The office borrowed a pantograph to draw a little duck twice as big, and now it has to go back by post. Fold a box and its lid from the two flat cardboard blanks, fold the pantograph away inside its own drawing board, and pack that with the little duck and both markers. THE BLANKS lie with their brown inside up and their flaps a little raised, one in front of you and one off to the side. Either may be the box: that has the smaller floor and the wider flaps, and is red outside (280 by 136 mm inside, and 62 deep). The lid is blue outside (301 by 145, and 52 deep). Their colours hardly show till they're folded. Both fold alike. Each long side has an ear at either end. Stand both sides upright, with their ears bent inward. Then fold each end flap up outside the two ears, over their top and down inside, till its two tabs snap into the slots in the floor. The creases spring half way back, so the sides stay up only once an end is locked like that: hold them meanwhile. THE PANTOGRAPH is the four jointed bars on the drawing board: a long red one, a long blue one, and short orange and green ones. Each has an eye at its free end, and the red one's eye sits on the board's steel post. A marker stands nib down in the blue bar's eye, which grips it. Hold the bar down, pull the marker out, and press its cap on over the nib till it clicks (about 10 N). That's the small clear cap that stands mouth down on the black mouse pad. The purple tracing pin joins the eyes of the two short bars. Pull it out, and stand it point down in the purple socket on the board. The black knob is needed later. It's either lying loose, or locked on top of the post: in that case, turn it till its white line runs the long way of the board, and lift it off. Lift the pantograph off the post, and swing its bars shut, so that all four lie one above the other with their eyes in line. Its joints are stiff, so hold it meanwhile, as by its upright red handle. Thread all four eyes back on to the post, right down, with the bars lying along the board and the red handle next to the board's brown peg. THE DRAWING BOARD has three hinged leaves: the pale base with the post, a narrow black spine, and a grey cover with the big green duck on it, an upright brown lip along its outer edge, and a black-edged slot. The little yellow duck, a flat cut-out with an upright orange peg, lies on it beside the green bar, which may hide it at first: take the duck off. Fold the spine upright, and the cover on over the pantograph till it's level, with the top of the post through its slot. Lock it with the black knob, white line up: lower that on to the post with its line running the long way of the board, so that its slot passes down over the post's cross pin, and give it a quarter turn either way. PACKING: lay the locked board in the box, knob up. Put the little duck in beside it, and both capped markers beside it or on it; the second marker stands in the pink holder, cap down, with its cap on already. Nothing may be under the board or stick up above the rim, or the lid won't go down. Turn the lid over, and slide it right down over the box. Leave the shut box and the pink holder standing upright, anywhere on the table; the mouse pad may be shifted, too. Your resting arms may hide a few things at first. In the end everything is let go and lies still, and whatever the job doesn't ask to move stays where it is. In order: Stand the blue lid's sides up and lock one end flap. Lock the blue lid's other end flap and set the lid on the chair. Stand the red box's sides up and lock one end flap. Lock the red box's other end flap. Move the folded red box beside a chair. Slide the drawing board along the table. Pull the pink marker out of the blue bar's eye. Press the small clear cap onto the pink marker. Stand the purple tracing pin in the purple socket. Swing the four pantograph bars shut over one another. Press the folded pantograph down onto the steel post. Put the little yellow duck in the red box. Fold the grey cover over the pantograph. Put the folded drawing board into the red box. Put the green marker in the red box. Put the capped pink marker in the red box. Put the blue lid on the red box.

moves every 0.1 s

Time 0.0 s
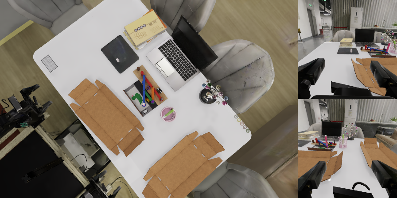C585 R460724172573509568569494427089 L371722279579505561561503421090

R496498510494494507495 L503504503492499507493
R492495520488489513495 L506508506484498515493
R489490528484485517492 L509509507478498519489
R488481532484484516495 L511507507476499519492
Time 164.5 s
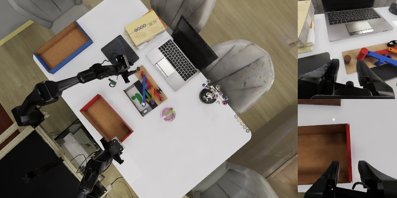C585 R463744211530591529565503424036 L483750318573564525533500405032

R505507502498497496500 L501493502
R506507502498497496500 L501494502
R506507502499497497500 L501495502
R506507502498497497500 L500497501
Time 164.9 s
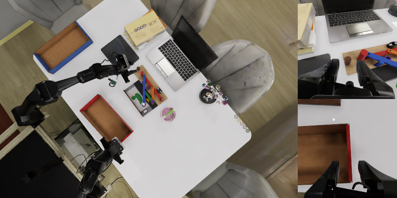C585 R463745211530591529565503424036 L484748319573563525533500405032

R506507502498497496500
R506507502498497497500
R506507502498498497500
R506507502498497496500
R506507502498497497500
R506507502498498497500
R506507502498497496500
R506507502498497497500
R506507502498498497500
R506507502498497496500
R506507502498497497500
R506507502498498497500
R506507502498497496500
R506507502498497496500
R506507502498498497500
R511514505498497497500
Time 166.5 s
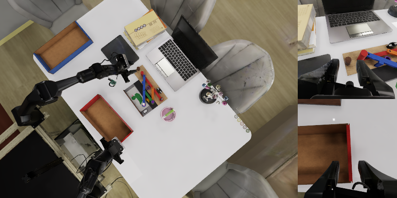C585 R463745211530591529565503424036 L484748319573563525533500405032

R514520507499496497500
R515522508499496497500
R514525507498496497500
R511524506497497497500
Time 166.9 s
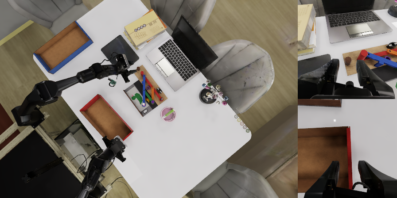C585 R465748213529590531566504425036 L484748319573563525533500405032

R510522505497497497500
R510520504497497497500
R510519503497497497500
R510519503497497497500
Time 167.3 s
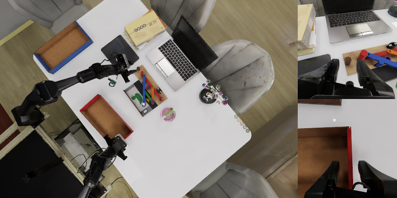C585 R466751215530591530566503425036 L484748319573563525533500405032

R509519503498498497500
R509518503498498497500
R508516502498498497492
R507513501498497498492
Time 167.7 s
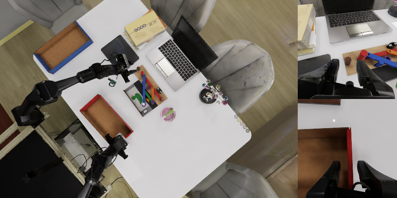C585 R467753215530590530566503425030 L484748319573563525533500405032

R506512500498497498485
R505511500497497498485
R504511500497497498486
R504511500497497498490
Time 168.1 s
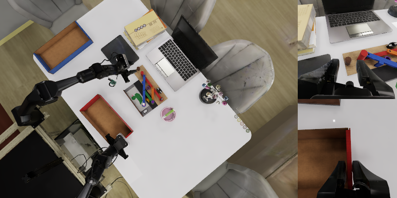C585 R468753215530590530566503425010 L484748319573563525533500405032

R504511500497497498492
R504511500497497498493
R504511500497497498495
R504510500498497498495
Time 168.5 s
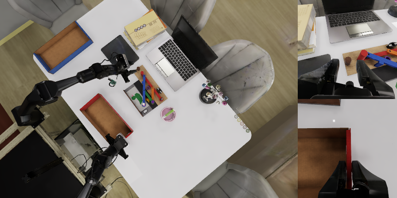C585 R468753216531590531567502425009 L484748319573563525533500405032

R504510500498498498493
R502509499
R501509498
R500509497
